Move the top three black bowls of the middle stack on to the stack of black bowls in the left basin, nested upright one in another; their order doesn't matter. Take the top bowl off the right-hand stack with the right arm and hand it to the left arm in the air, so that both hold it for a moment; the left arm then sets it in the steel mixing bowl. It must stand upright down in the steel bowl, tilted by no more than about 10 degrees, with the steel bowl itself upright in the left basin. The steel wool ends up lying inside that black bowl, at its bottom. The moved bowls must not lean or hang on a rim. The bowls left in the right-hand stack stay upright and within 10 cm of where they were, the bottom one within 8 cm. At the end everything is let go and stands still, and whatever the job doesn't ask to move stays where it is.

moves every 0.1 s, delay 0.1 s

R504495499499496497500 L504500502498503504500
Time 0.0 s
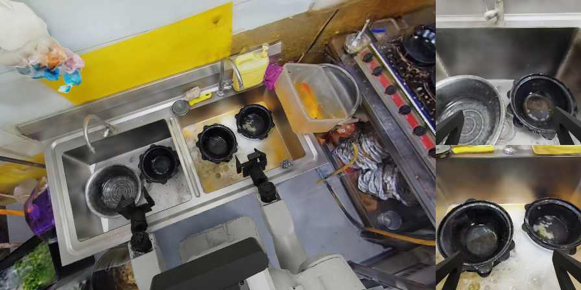C573 R528762325469541586594500534089e576744174 L410756282466536587593501536089e472744135

R511490498499491493500 L507498504497507508500
R518483497499486489500 L513498507495512514500
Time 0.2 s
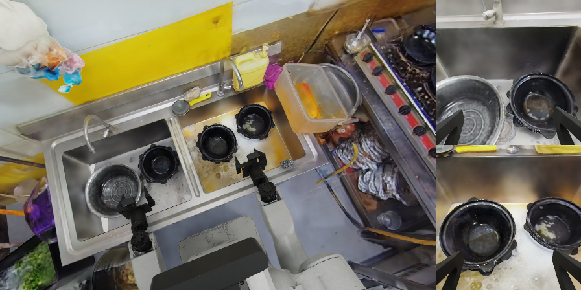C573 R528761324466542584593500538089e578744174 L411756282467536587594504534089e470744135

R526481498499484485500 L516497509493515518500
R525480496499481484500 L518497511492518520500
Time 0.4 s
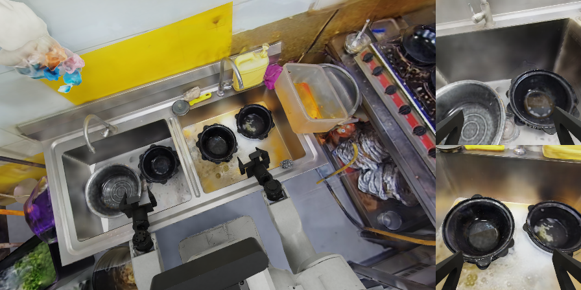C573 R531757323461545580588494546089e587743177 L414756283471537588595515525089e464744132

R524477496499480484500e577477532 L518495512493518521500
R527476495498478483500e581469536 L518494512493518522500
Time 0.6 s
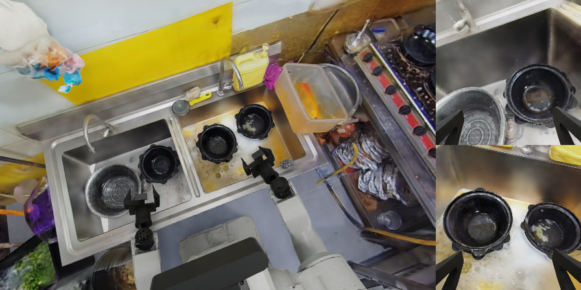C573 R534755322457549575582488555089e598740181 L418756285476539589595529513089e454743131

R528476494497477482500e585461541 L520495513492519521500
R530476493496475481500e587453544 L520494513492519521500
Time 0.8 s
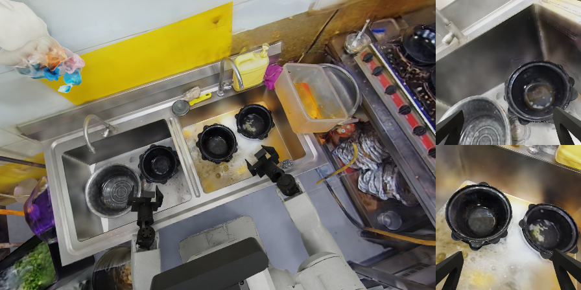C573 R538752321453553570576483563089e608737185 L423756287482541589591542499089e443742131

R532476492496473480500e588444548 L519493514492519522500
R534476491495472479500e588436551 L522493516491520522500e435490526
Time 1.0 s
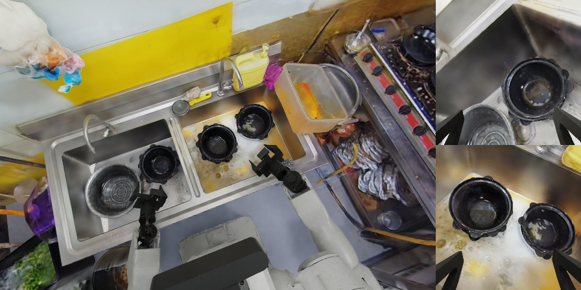C573 R541749320450557565568479571089e618732190 L427757289487545589584553486089e432741133

R536477490494470477500e585429553 L522493517491520522500e437490533
R538478489492468476495e580424555 L522490519492520522500
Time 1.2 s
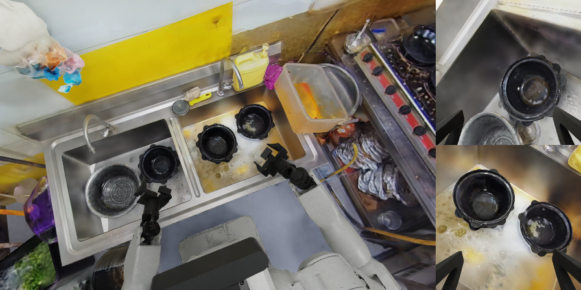C573 R545747319448562559559476577089e627726195 L433757292493550586573562470089e420739138

R540479488491467476495e574422555 L522489520492519521500
R542481488490467475495e565423553 L527491521490519521494e455493555
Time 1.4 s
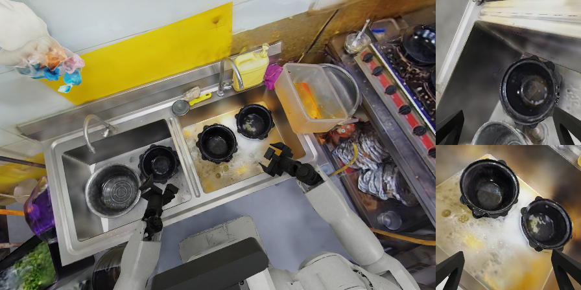C573 R549745318447568551548474584086e636719199 L437757294497554584560568458089e410737144

R544483488490466475500e556427551 L533492524489521522494e461494565
R545486488489467475495e545435548 L541491529486523522491e467497581
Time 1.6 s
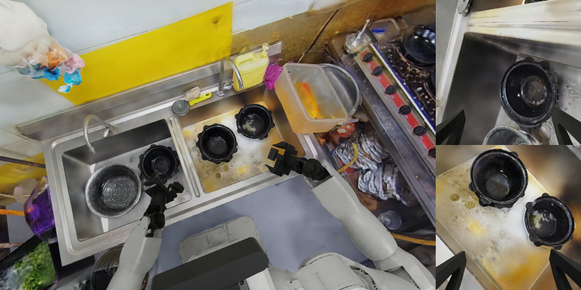C573 R553743316447574541534474591083e643711205 L442756296499559581548571449085e404736151

R545489489489468475500e535444544 L550491533483525524495e475499597
R544493490489471477494e526455539 L560493539480525524488e488503615
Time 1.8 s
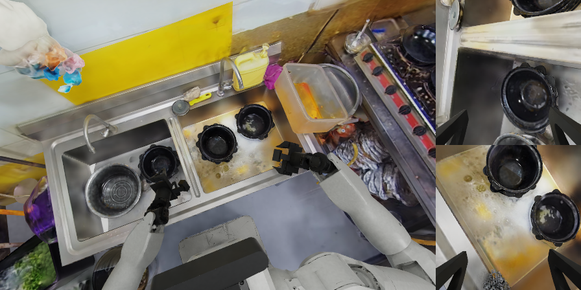C573 R559741313450582527514477596080e650703211 L447756299503563578538571441079e401736159

R539496493490476480500e517466533 L571492545476525523491e503505632
R528503498493484486495 L583492551473524522485e521507646
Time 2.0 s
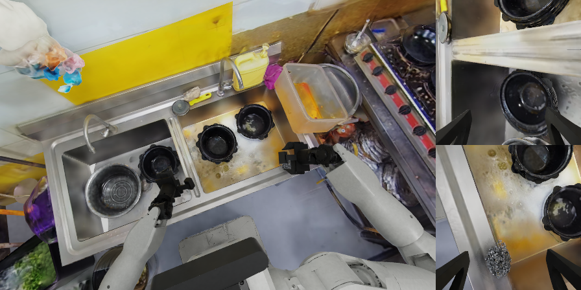C573 R568740311459591511492484598076e654695217 L452757301504568573529569434071e399737167

R518508498495489491500 L594490556471524520491e539506658
R511507499498494495500e495510502 L602493560468524521486e552500666
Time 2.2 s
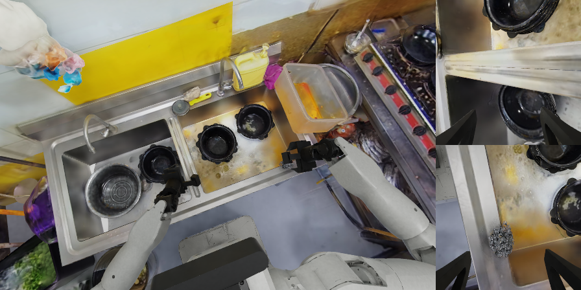C573 R572741310466594503481489598073e656691221 L458758304506574567521565427061e400738177

R505505502500498497500e490523496 L608496563466525521491e563493672
R499502505e488525494 L603512558465528524490e565486662
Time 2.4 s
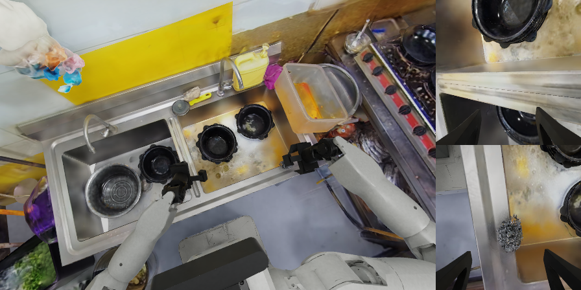C573 R575744308470595499476493597072e656692222 L465759309507580560514559420052e403739188

R499500506 L597528554465531527500e565480653
R501498506 L580536545469530527500e556477632
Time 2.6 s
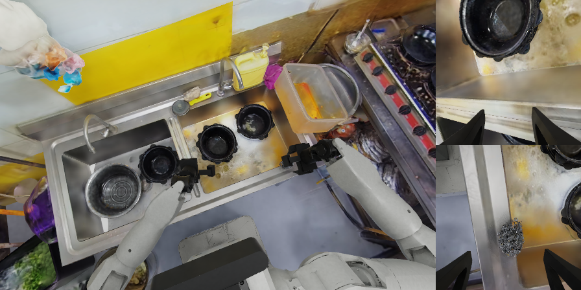C573 R574745308469595500477493597072e653697220 L473762313508586551505551414045e407740200

R502498504 L562540536473528526500e547475609
R502498504e495509498 L545532529480522522500e535477586
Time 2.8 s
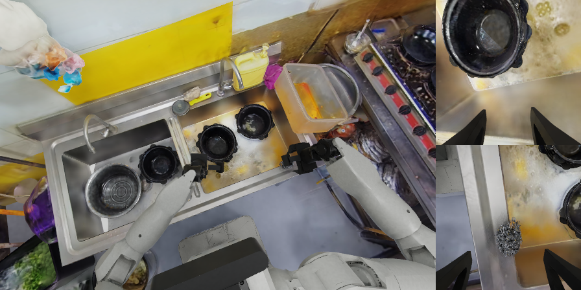C573 R574745309469595500477492597072e653697220 L480765316507590543496544410044e411740209

R502498503e494511497 L529522523487515517500e524480562
R500497504 L515511517493509510500e513484540
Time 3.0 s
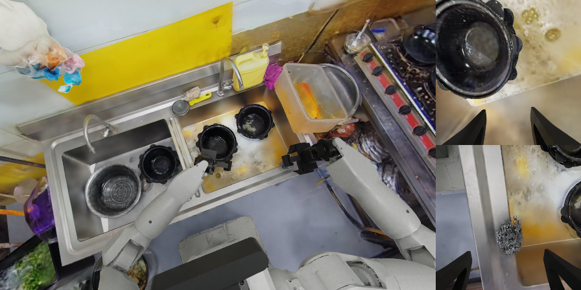C573 R574745309470595500476493597072e653698220 L489773320501596529479529407044e417736223

R501497504 L506502512499503504500
R501498502 L499498505
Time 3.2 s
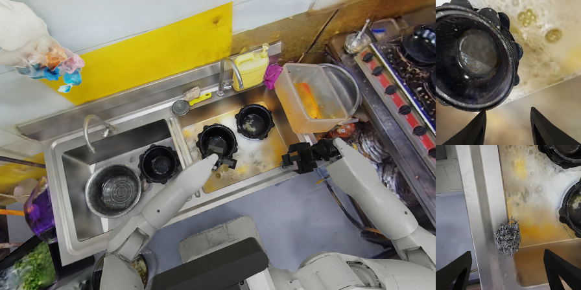C573 R574744309469595500477492597072e652700220 L492775323496596526472524407044e420734231

hold
hold
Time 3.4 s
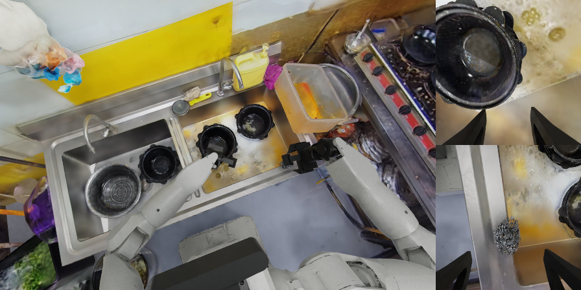C573 R574744309469595500477492597072e652700220 L492775324496596526472524407044e420733231

hold
hold
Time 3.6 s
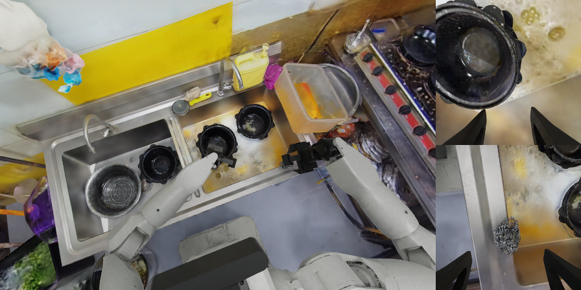C573 R574744309469595501477492597072e652700220 L492775324496596526472524407044e419733231

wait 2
R500511501 L501511500501500499500
R500523503 L500523499503500499500
R500534504 L499539496503501500500
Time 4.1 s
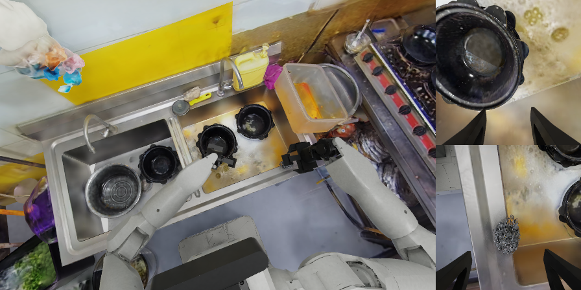C573 R574747310470595500477492597072e652700220 L492777325497596529472527408044e420734230

R500536505 L499549493503501501500
R500531504501501501492e492514497 L497545496502500501500
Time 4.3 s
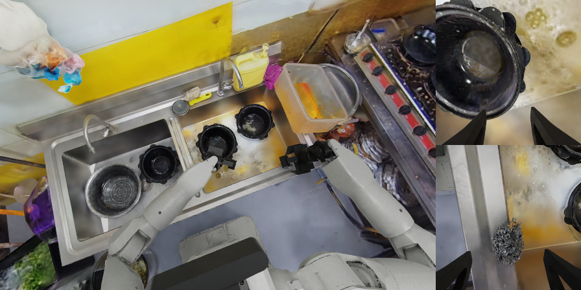C573 R574754310470595500477493597072e651701220 L492784324497595532472530409044e421736227

R501527503501500501492e492514496 L497537499501500500500
R500518502 L499528503
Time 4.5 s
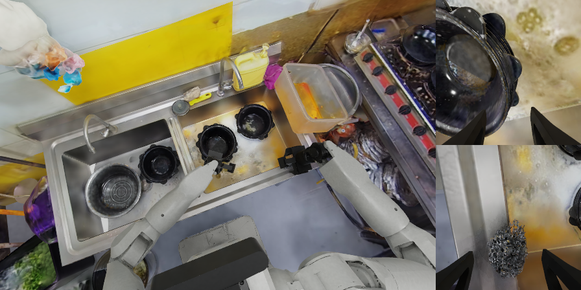C573 R575760311470595500477492597066e650703220 L491794323496594533471531409044e422739224

R499511500 L499522507501500500500
R500507502 L502513506
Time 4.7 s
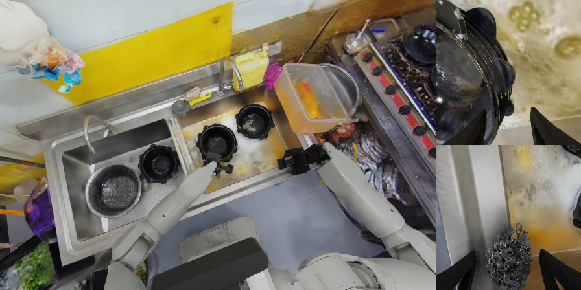C573 R574764310469595500477493597064e649705219 L490799323496594533471531409044e423739222

R500508501 L503507504
R500505500500500500488 L502505502
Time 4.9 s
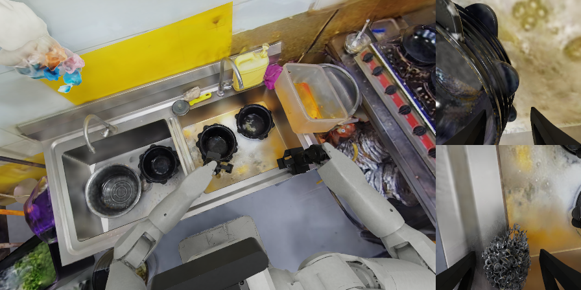C573 R574765311469595501477492597064e649705219 L490802325495594534471532410044e424740223

R500502500500500500488 L502505503
R499502500500500500480 L502503503500500500483
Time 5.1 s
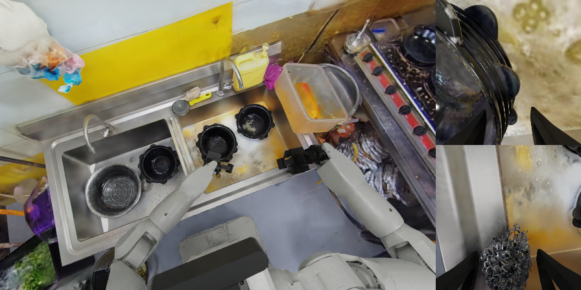C573 R574766311469595501477492597054e648705219 L490803326495594534471532410044e425740223

R499502500500500500487e496506498 L502500502500500499483
R500500500500500500481e496506498 L503498503500500499479
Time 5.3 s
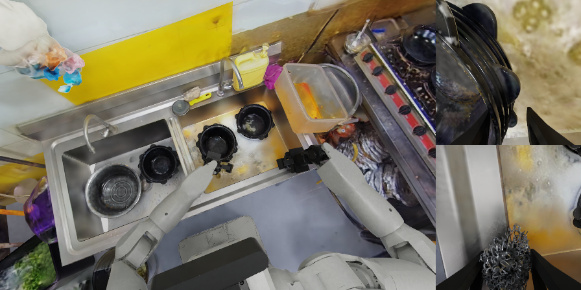C573 R574766311469595501477492597041e648706219 L490804326495594534471532410031e425740223

R500499500500501500488 L502498502500500500489
R499499499500500500488 L502502503500500500494
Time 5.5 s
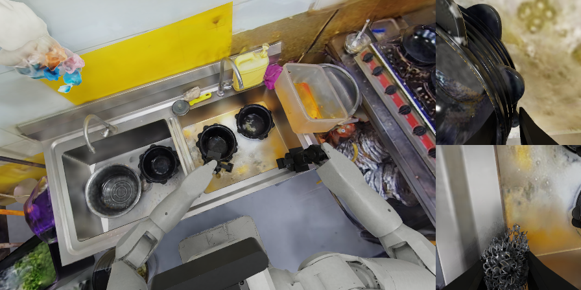C573 R574766311469595501477491597034e648707219 L490803327496594535471532410018e426740223

R499498500500500500489 L501505504
R499488503500500500489 L501508504
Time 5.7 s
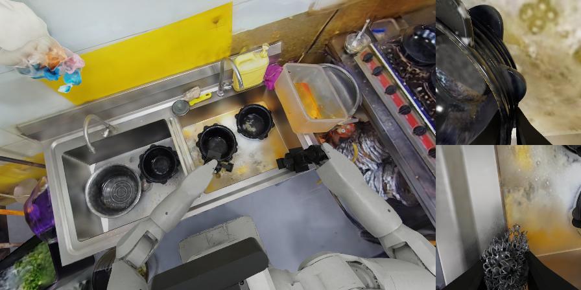C573 R574766311469595501477491597034e647707219 L490804327496594535471532410015e426740223

R498478505 L499508505
R488476519503502498490 L499506504500501500485
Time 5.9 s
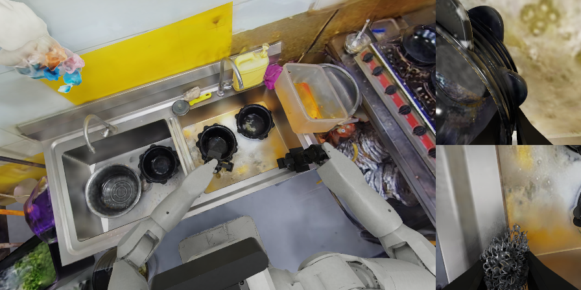C573 R575764312469595500477492597034e648707219 L491804328496594534472532409015e427740224

R478479531506503497490 L499504502501501500485
R475487535507503496490 L499502499501501500490
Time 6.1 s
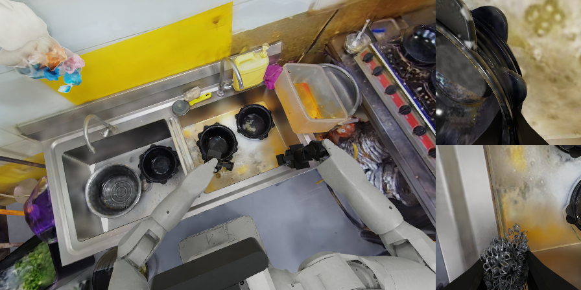C573 R574761313470595501479492597034e648706221 L491804328496594534472532409011e427740224

R480491532508503496490 L500502498500501500490
R482496530507503496490 L500501497500501500490
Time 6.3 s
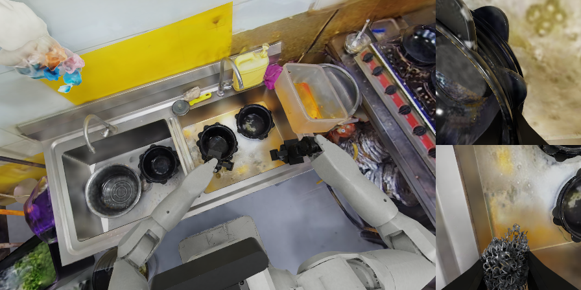C573 R567759320474596507481488597034e647707230 L491804329496594535472533410011e427740224

R483498527507503497490 L500501498
R483501528506504497490 L501499499
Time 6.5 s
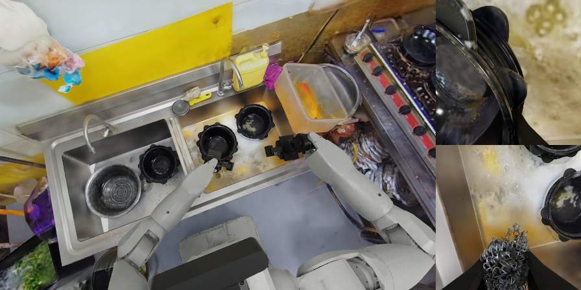C573 R564759325477597511482485597034e645707235 L491804329497594535472533410011e427740224

R483499529506504498490
R477501540508505496490 L501497501
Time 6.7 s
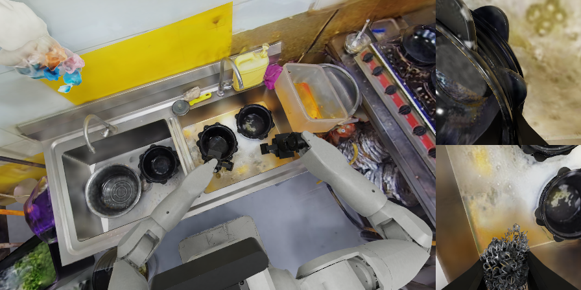C573 R561760329479597514484482597034e643709240 L491804329497593535472533410011e427740224

R474507550510505495490 L501494502
R469513557511506495490e460528540 L502491504
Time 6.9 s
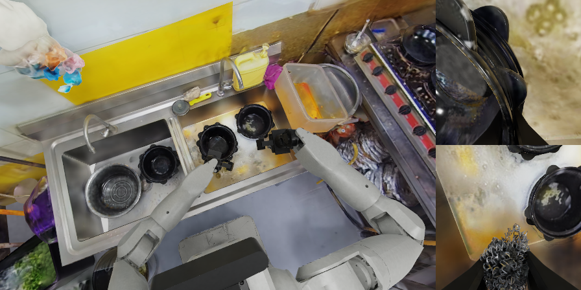C573 R558761335482597518486479597034e640711244 L491804329497593535472533410011e427740224

R469520566511506495490e452533540 L502489505500500499490
R469526573511507495490e444536542 L502485507501500498490
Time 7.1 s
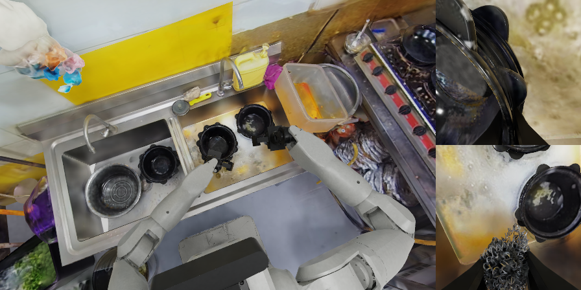C573 R555764341486596522487476596034e636714249 L491804329497594535471533410011e427740224

R470532577510506495490e439536542 L502482507504500496490
R471537580510506495490e435535541 L503478508506501494490
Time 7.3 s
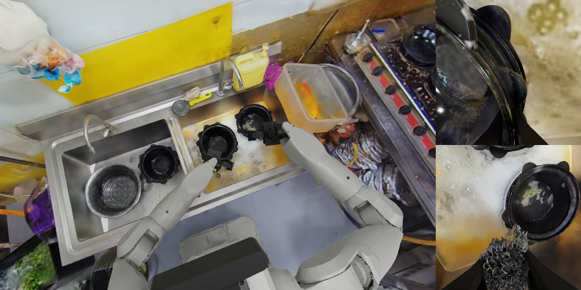C573 R552768349489596527489472595034e630719253 L491803329498594535472533410010e426740224

R473539579509505496490e434531540 L504475508509501492491
R474540576508505496490e434527539 L504472508511502490492
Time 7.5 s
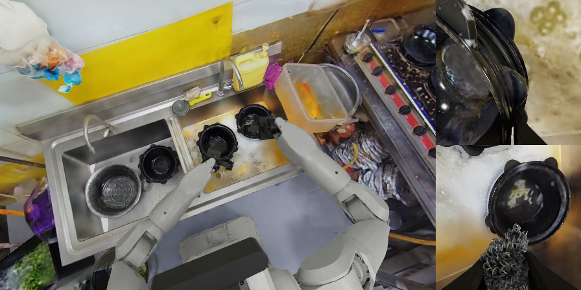C573 R550773359492595531492468594034e622723258 L491801328501593536473535410010e425740222

R477533562506503497490e444520532 L504465510513501490492
R481524547505502498490e456513525 L503461512513501490492
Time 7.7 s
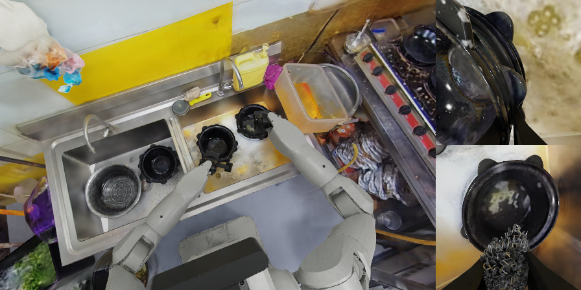C573 R547780370496593535493464593034e613727263 L491800327507592539475539412010e422741218

R487509525 L505464516512501494492
R494499508 L505468519510501497492
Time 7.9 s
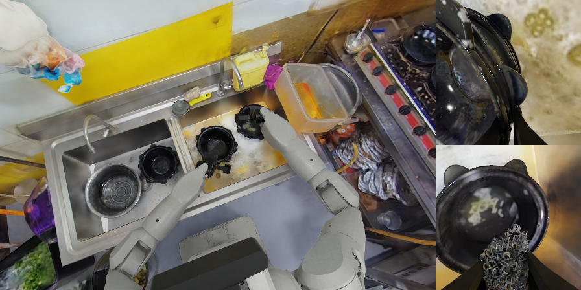C573 R543785379497592538494462592034e605730268 L490798325511591541476542413010e420742215

R502498502 L507471522510500498492
L507471522510500498492
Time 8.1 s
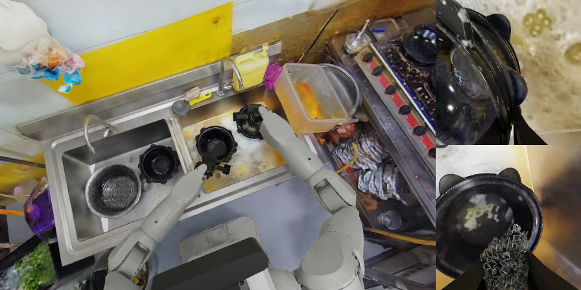C573 R542784380497592539494461592034e604730269 L490798325512590541477543413010e420742214

L507471522510501498492
L507471522510501498492
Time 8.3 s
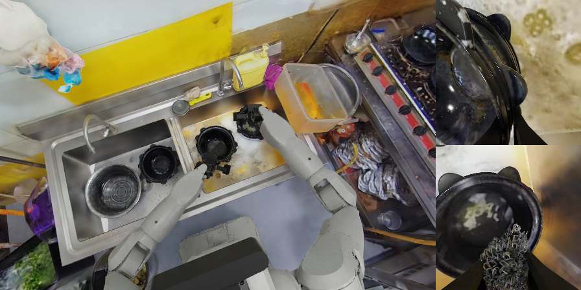C573 R542784380497592539494461592034e604730269 L490798325512590541477543413010e420742214

L506474520509500498492
L504479516507500498491
